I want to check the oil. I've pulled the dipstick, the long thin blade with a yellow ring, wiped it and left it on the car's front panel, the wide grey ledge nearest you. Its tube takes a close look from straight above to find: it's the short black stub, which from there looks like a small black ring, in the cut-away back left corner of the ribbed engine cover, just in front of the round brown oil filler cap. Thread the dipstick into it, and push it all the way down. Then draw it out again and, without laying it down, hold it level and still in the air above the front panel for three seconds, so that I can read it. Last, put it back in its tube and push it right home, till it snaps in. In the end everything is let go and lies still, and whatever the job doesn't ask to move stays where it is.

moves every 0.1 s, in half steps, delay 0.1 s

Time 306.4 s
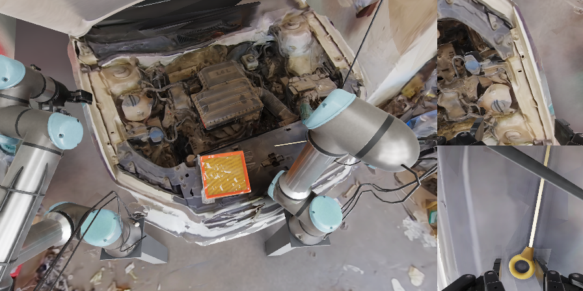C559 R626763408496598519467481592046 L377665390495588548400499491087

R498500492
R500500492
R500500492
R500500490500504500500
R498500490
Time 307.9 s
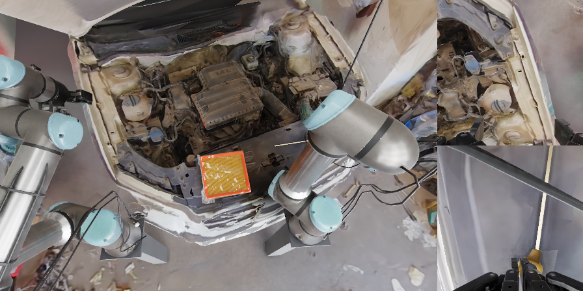C559 R626764406497598519471481594004 L377665390495588548400499491087

R498504498
hold
R500502500500500500540
R500502500500500500540
R500500500500500500540
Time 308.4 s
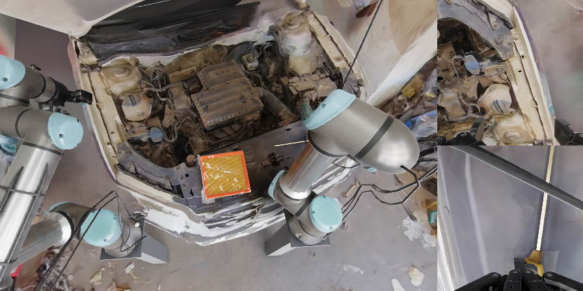C559 R626764406497598519471481594000 L377665390495588548400499491087

R500500500500500500540
R500500500500500500536
R500500500500500500521
R500500500500500500506
R500500500500500500506
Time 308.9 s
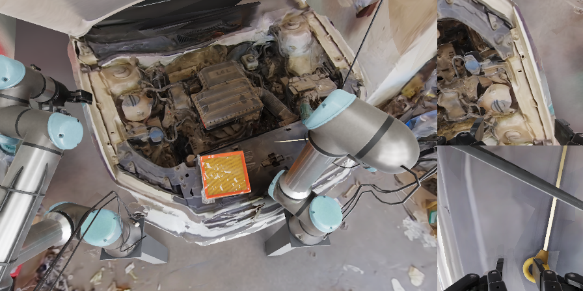C559 R626764406497598519471481594042 L377665390495588548400499491087

hold
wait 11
R500490500500502504500
R498480498498502510500
R498474502495504518500
R500470506493504526500
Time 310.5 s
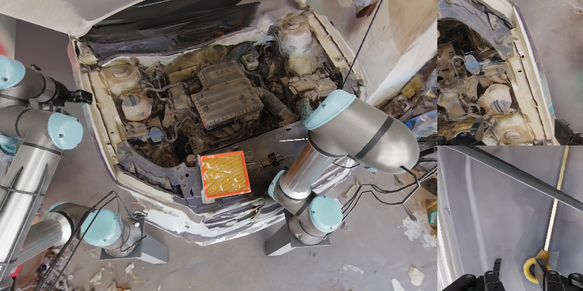C559 R626764405495598519471481594046 L377665390495588548400499491087

R498474510488506537500
R497478516486508547500
R495484522481510561500
R493488526476512573500
R493490528476514573500
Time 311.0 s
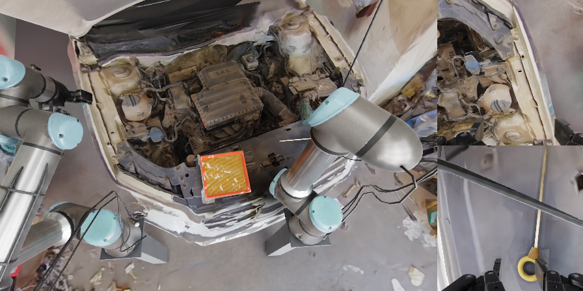C559 R625760407476596513479482596046 L377665390495588548400499491087

R495490528477514571500
R495490524481510557500
R497492518486508545500
R499494512491506530500
R500496508495504518500
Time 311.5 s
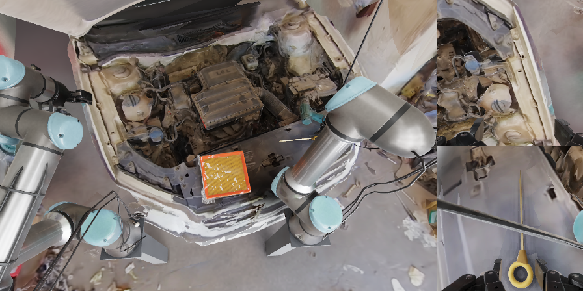C559 R624759410446584505490487599046 L377665390495588548400499491087

R502498504498502510500
hold
hold
hold
hold
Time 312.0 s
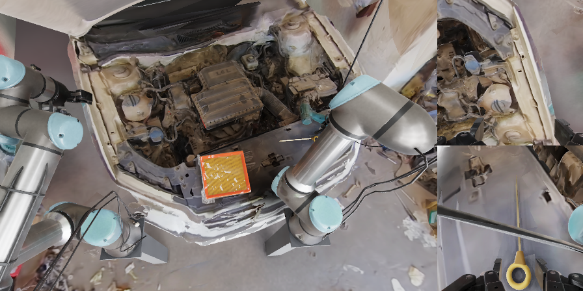C559 R624759411441581504492488599046 L377665390495588548400499491087

hold
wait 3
R498502502500500498495
R498504502500500498495
R498504502500500498495
R496506502
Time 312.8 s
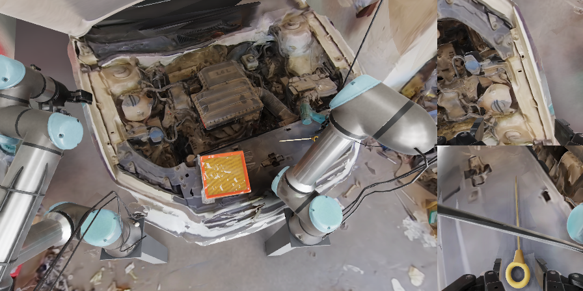C559 R624759411441581505491488599044 L377665390495588548400499491087

R496506500
R496508500
R496508500
R496510500
R498510500
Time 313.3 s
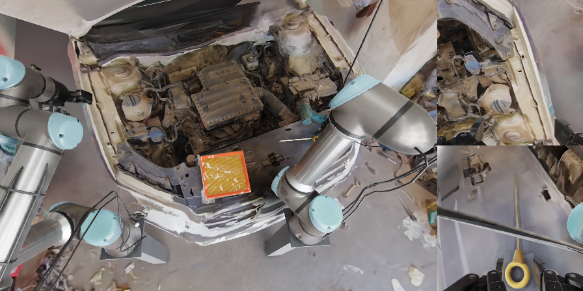C559 R624760412442581505491488599041 L377665390495588548400499491087

R498510500
R498508500
R498506500
R496504500
R496504500
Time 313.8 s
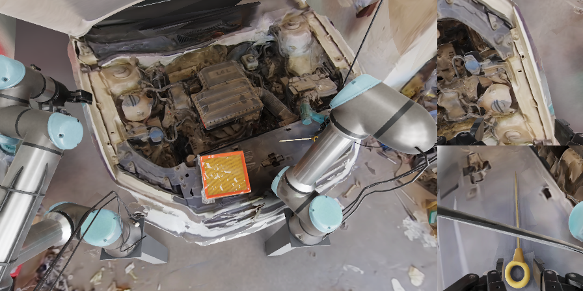C559 R624761412442581505491488599041 L377665390495588548400499491087

R496504500
hold
hold
hold
hold
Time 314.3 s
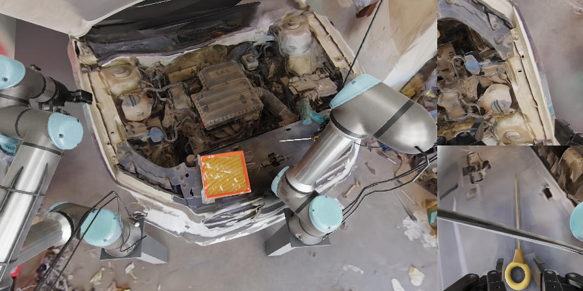C559 R624761412442581505491488599041 L377665390495588548400499491087

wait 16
R500502500
hold
R500504500
R500506500
R498506500
R498508500
R498508500
R498508500
R498508498
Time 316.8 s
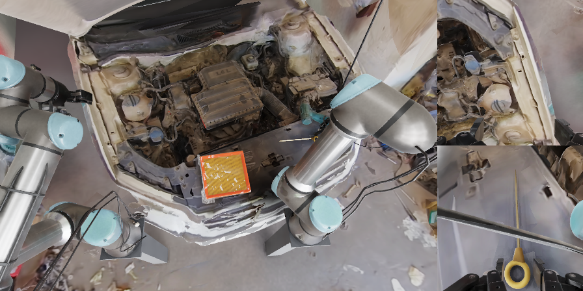C559 R624762412442581505491488599041 L377665390495588548400499491087

R496508498
R496508498
R496508498
R498508500
R498508500
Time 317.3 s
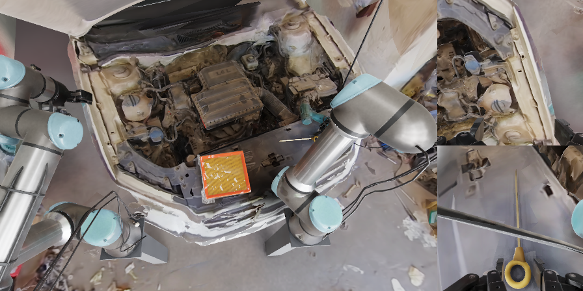C559 R624763412442581505491488599041 L377665390495588548400499491087

R498508500
R498508500
R496506500
R496506500
R496508500
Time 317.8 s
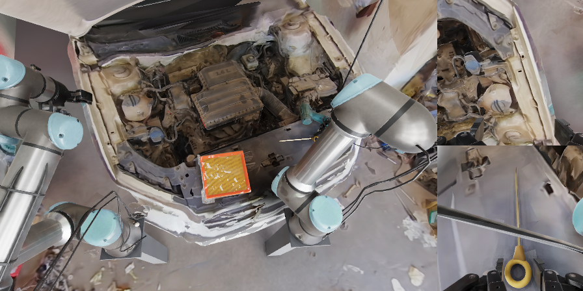C559 R624764412442581505491488599041 L377665390495588548400499491087

R496508500
R498506498
R498504498
R500500500
hold
R500498500
R500496498
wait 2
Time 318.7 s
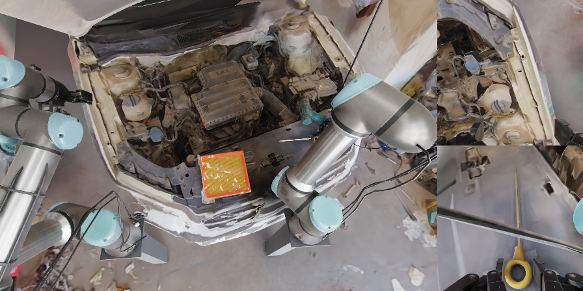C559 R624764412442581505491488599041 L377665390495588548400499491087

R498496500
R498496500500500500460
R500498500500500500460
R500498500500500500460
hold
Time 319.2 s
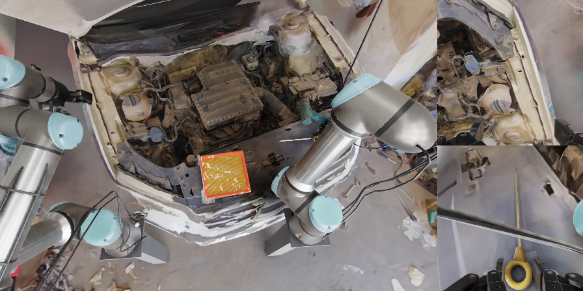C559 R624764412441581504491488599037 L377665390495588548400499491087

R500500500500500500467
R500500500500500500467
R500500500500500500467
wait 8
R500492498
R500484496
R501462488
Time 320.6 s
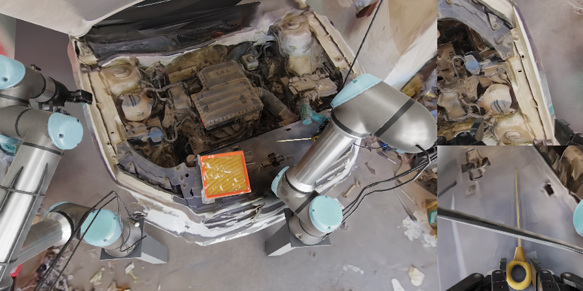C559 R624763412441581504491488599032 L377665390495588548400499491087

R501444484
R501442482
R501446484
R501462488
R500476492
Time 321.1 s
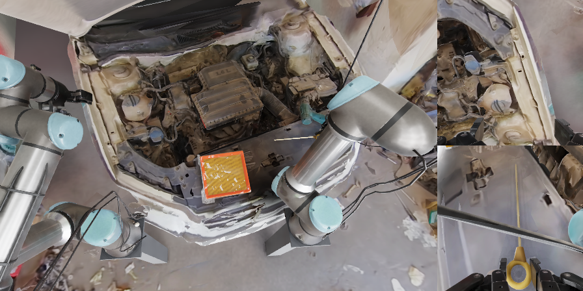C559 R624757410441581504491488599032 L377665390495588548400499491087

R500486494
R500494496
hold
hold
hold
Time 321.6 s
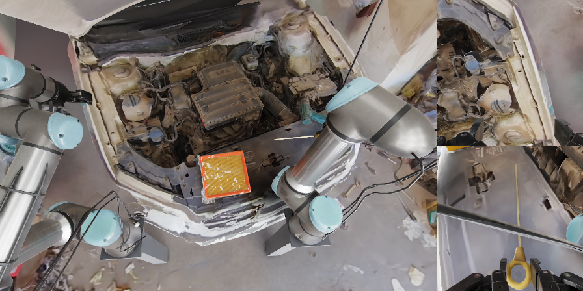C559 R624754409441581505491488599032 L377665390495588548400499491087

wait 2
R500492500
R502482496
R502450490
R507418486
R487398513510496496490
R468386540516490493490
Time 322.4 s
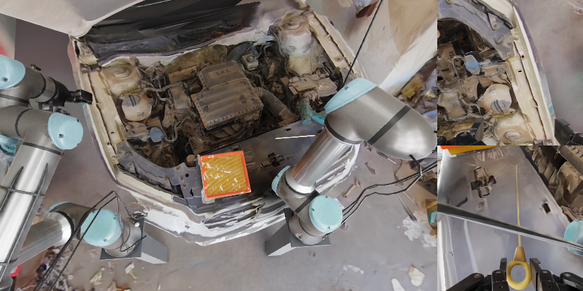C559 R624749408441581504491488599032 L377665390495588548400499491087

R434390583529482487490
R404398617539474484490
R379406638547468480490
R365410650553466477490
R350410651557464475490
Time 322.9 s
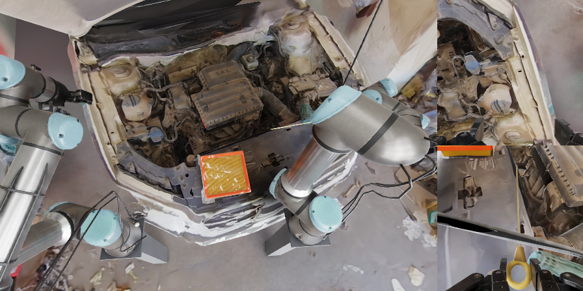C559 R614734420446583511481475595032 L377665390495588548400499491087

R345408649559462473490
R337406642559462473490
R331406636559460473490
R326402628557460471490
R322400621556462469490
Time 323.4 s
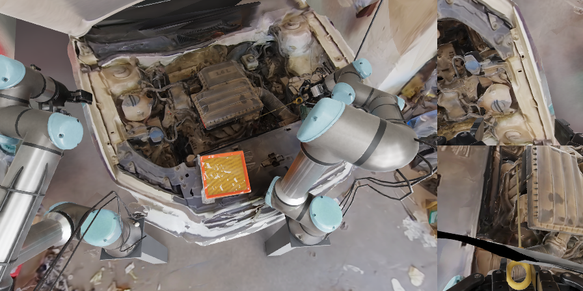C559 R589720444455585528456451575032 L377665390495588548400499491087

R316400615552462468490
R314400609550464466490
R309402601550464466490
R305404595550466464490
R302406586548466464490
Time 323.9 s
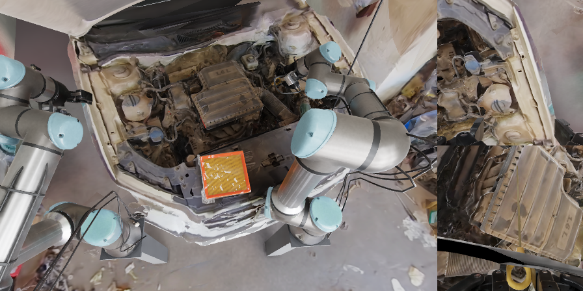C559 R565707460462583541436444553032 L377665390495588548400499491087

R298408580546466462490
R294410572544468460490
R290412568544468460490
R287418560544468458490
R285422556544468458490
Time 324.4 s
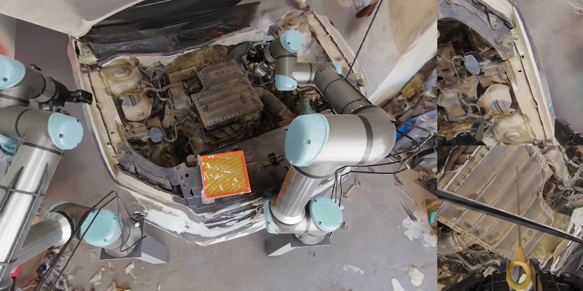C559 R535694472470578555418450527032 L377665390495588548400499491087

R281428549542468456490
R280432545542470456490
R276440539540472454490
R274446535540472454490
R284462528536474454490
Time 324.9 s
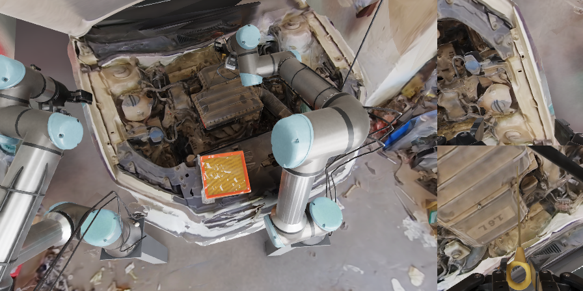C559 R503683480478571567406467504032 L377665390495588548400499491087

R295474520534476456490
R321498511530480461490
R344518506526482465490
R376544498521486471490
R398564493517488475490
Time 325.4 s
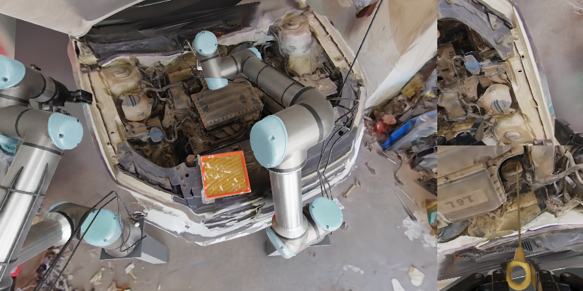C559 R474681483484563576401489488032 L377665390495588548400499491087

R426566490513490481490
R446560491511492487490
R464542492506494490490
R478528495504498494475
R488518495502498496482
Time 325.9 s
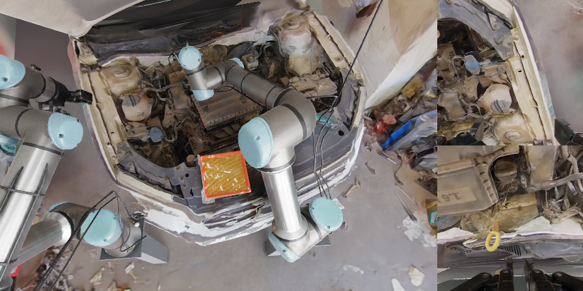C559 R464689482486559580401500483014 L377665390495588548400499491087

R494510498500500498489
R500500500500500500495
R500500500
hold
hold
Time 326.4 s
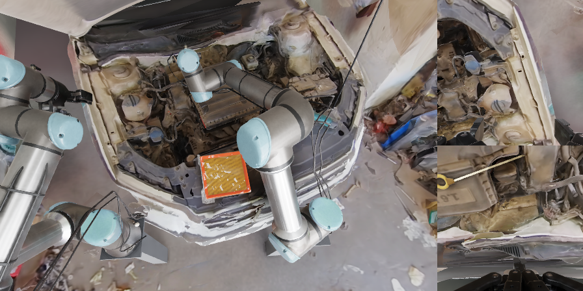C559 R463690482486559580402501483000 L377665390495588548400499491087

hold
hold
hold
R506504498496502504500
R510508498494504508500
R524518493483508519514
